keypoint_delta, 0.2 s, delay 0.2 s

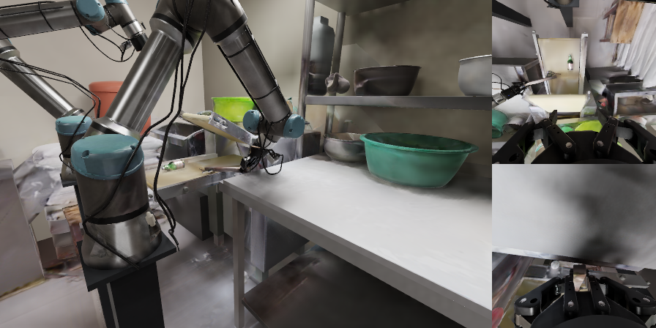R -9 319 983, -51 77 38, -60 -1 -80, 25. L -418 -109 1169, 38 87 32, -66 1 75, 88. Camera 378, 0 29 96, 100 0 0

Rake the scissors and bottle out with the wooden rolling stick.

R473502486476498475509499514
